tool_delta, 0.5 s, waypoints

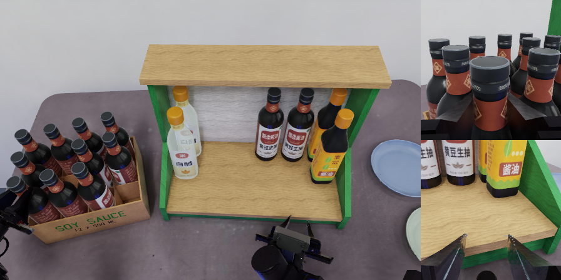R 177 776 324, 35 26 90, 93 -1 -36, 40. L -462 656 366, 36 1 93, 93 -2 -36, 28. Camera 871, -4 80 60, 100 5 0

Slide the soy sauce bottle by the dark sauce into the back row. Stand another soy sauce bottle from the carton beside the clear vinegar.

R500500500500500500501 L624502499500501503483
